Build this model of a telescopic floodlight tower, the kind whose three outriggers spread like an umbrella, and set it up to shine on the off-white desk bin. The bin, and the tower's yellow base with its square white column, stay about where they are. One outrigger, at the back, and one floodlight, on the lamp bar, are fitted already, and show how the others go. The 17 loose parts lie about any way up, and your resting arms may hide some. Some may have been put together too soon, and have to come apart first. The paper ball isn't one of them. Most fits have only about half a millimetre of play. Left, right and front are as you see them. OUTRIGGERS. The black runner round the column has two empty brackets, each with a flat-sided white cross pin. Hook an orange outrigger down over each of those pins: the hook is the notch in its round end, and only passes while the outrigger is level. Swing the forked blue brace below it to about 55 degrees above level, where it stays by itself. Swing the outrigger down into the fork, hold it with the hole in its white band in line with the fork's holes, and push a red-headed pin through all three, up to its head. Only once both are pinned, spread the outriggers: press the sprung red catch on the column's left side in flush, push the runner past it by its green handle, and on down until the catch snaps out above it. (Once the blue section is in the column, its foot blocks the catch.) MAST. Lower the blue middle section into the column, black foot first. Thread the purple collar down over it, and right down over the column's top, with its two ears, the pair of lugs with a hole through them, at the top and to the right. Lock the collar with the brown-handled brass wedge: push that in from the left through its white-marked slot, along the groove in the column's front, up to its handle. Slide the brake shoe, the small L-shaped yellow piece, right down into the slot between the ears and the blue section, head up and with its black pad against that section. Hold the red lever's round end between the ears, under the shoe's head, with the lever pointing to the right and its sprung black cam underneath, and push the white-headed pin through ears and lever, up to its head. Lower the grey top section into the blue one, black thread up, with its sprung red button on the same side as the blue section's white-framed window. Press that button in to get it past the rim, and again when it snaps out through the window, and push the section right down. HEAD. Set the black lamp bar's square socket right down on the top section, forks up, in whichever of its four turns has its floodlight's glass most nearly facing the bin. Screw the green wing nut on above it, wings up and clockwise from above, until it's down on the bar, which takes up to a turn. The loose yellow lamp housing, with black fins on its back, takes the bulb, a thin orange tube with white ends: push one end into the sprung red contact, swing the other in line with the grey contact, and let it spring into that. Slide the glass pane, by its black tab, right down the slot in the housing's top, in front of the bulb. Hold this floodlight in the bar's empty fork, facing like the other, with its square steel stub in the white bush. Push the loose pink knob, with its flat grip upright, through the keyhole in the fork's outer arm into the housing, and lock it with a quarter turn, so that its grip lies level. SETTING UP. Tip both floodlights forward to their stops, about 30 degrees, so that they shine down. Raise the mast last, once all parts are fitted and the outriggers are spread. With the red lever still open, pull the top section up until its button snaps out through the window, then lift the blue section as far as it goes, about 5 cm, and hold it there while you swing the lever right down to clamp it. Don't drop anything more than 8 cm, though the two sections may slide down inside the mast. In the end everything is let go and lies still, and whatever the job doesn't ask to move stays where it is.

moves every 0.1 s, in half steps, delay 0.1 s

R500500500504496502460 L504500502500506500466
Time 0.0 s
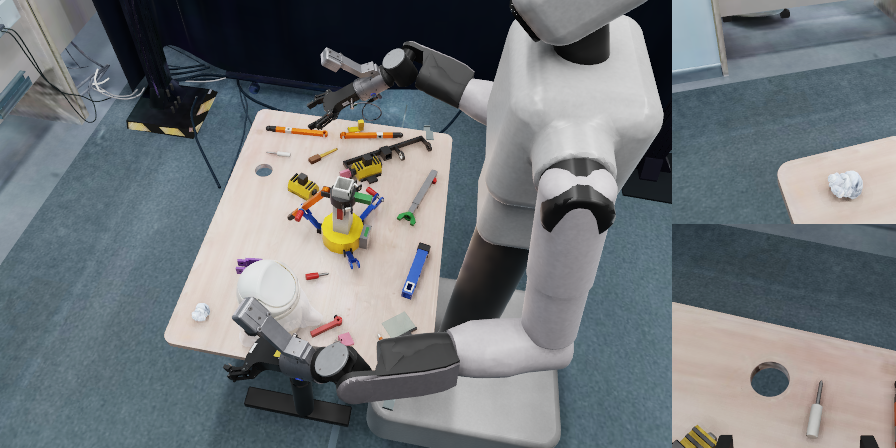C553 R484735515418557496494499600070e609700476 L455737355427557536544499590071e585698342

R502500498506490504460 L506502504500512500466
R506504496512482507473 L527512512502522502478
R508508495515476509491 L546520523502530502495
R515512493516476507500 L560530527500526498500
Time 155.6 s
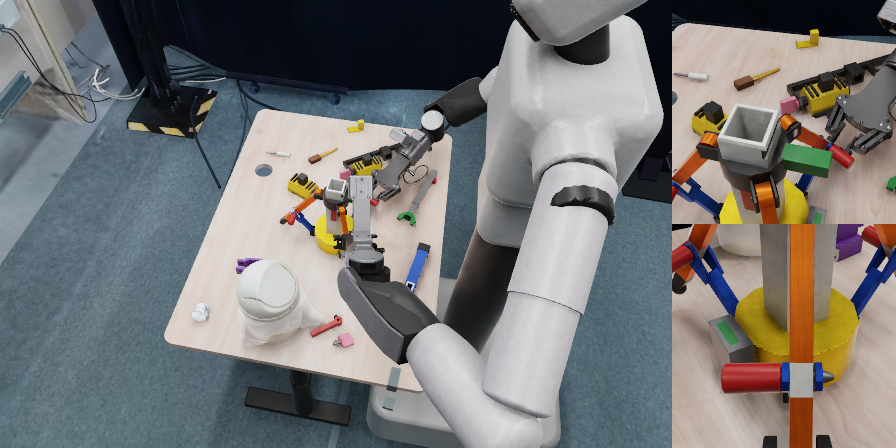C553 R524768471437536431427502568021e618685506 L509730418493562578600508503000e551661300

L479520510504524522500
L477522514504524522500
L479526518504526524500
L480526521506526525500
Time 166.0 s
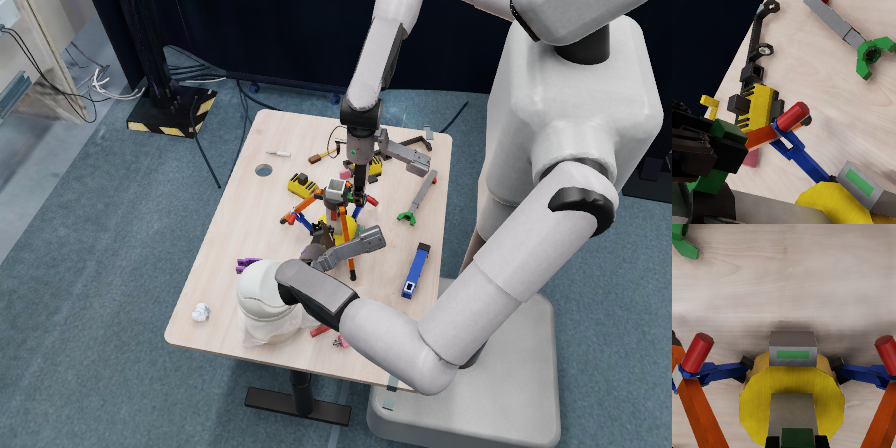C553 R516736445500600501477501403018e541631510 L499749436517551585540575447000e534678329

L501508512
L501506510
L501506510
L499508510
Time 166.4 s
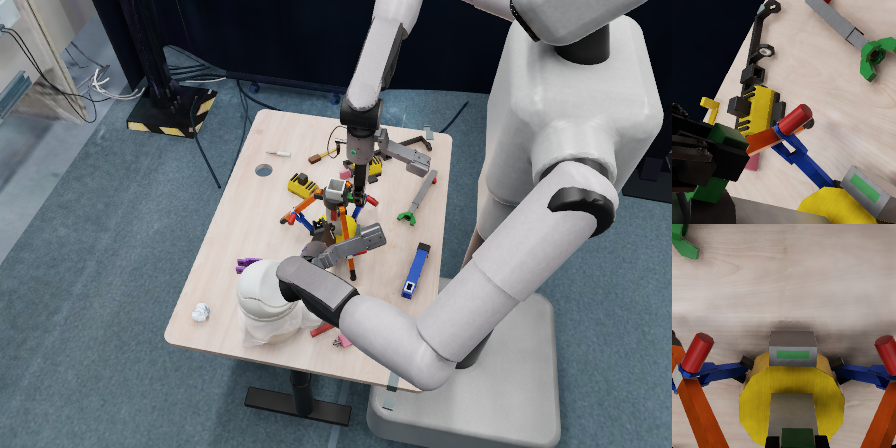C553 R516736445500600501477501403018e541631510 L499750438517551585540575447000e534678331

L501508512
L501506512
L501506512
L501504510
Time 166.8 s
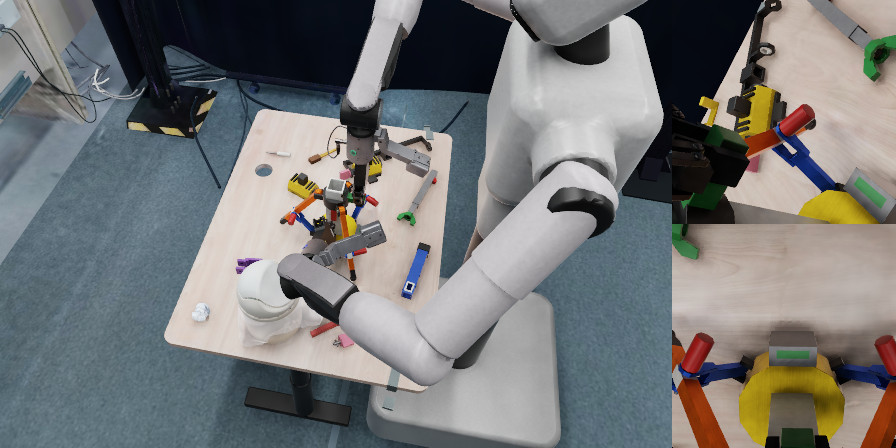C553 R516736445500600501477501403018e541631510 L499751441517551585540575447000e533679333

L501502510
L501502512
L501502510
L503500512
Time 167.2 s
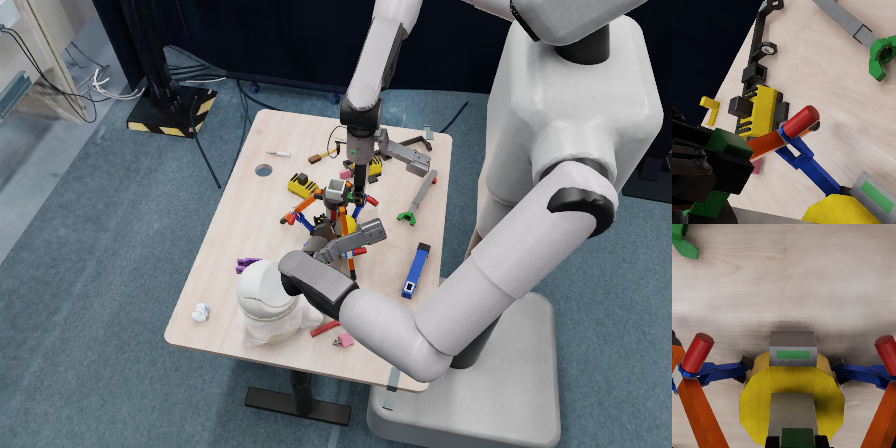C553 R516736445500600501477501403018e541631510 L499752443517551585540575447000e533680334

L505500512
L503500508
L502500504
L502500504
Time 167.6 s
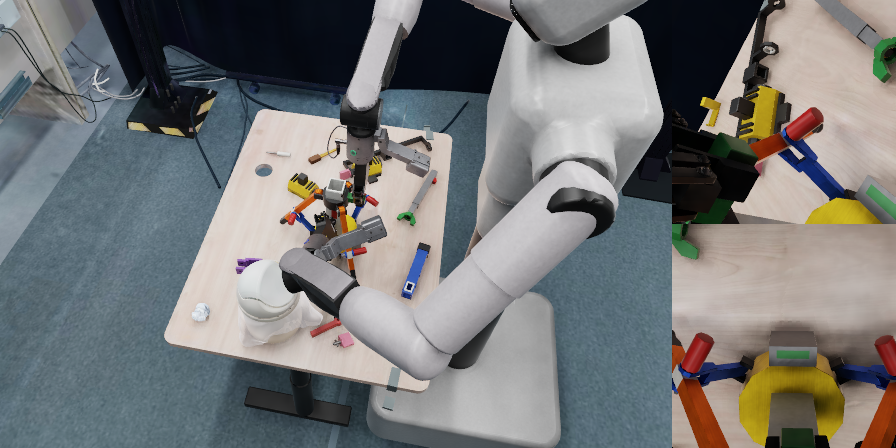C553 R516736445500600501477501403018e541631510 L500752444517551585540575447000e533680335

L502500504
L504500504
L504498504
L504498502
L504498502
L504498504
L504498506
L504498506
L504498506
L506498506
L506498506
L506498506
L506498506
L506498506
L506498506
R500504500 L506498506
R500506500 L506498506
R500508500 L506498506
R500508500 L506498506
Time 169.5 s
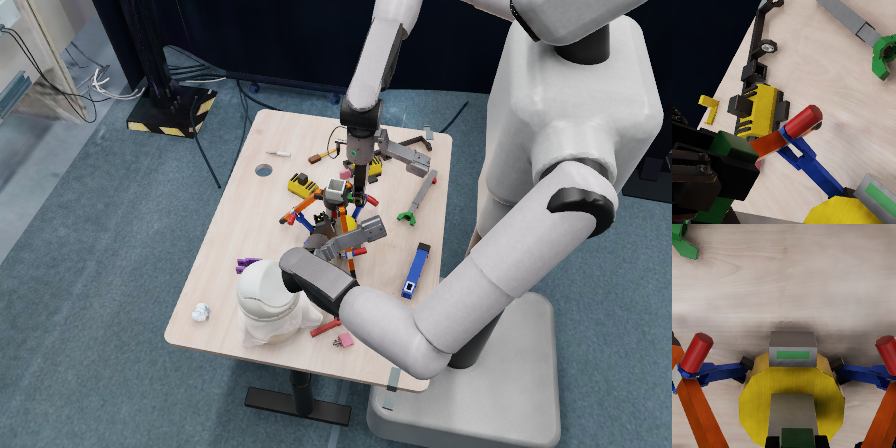C553 R516737445500600501477501403018e541631510 L499752444517551584540575447000e533680335

R500510500e493488491 L506498506
R500512500e493488489 L506498506
R500512502 L506496506
R500514502 L506496506
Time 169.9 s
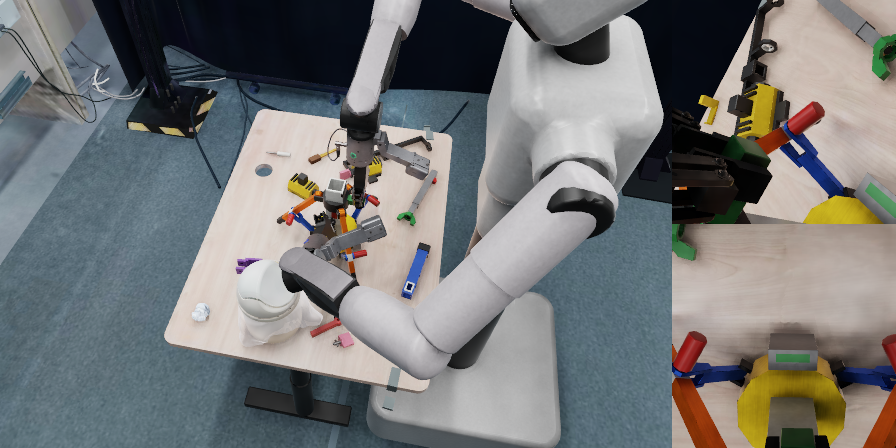C553 R516739445500600501477501403018e540631509 L499752444517551584540575447000e533680335

R502512500 L506498506
R502508500 L506498506
R500504500 L506498506
L506498506
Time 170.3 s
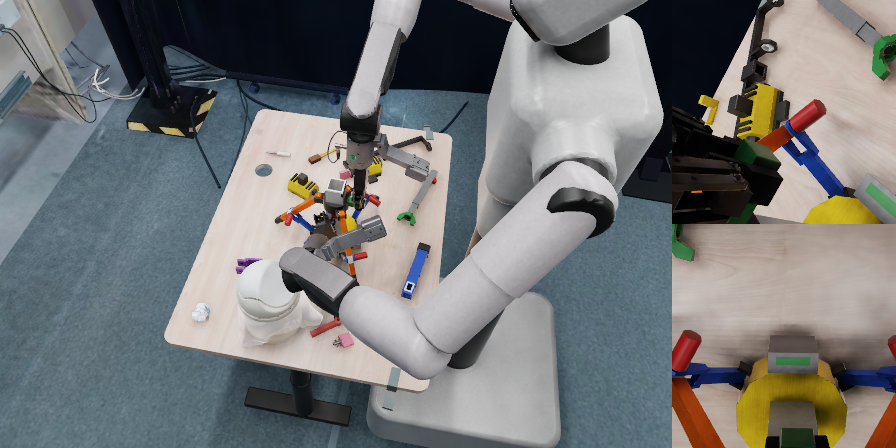C553 R516740445500600501477501403018e540631508 L499752444517551584540574447000e533680335

L506498506
L506496506
L506496506
L506498506
L506496506
L501492488
L498488470
L491480453
L486472449
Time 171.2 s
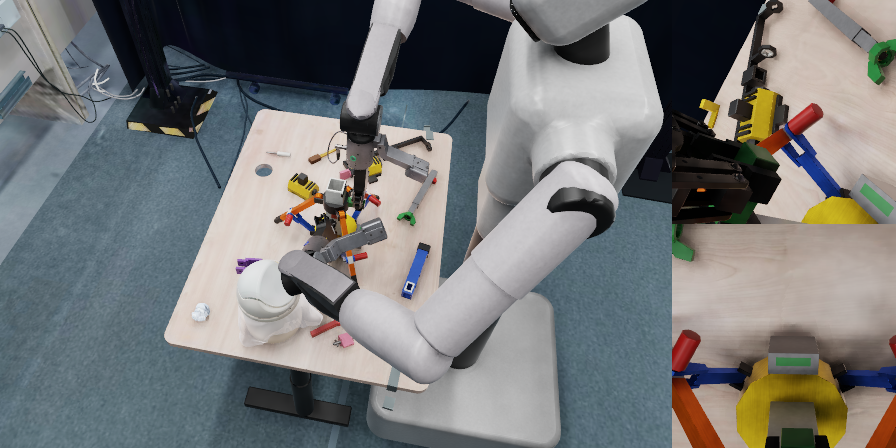C553 R516740445500600501477501403018e540631508 L500750441517551584540575447000e533679333

R500516500 L487458457
R500530500 L490452467
R502528500 L494460477
R502528500 L495482488
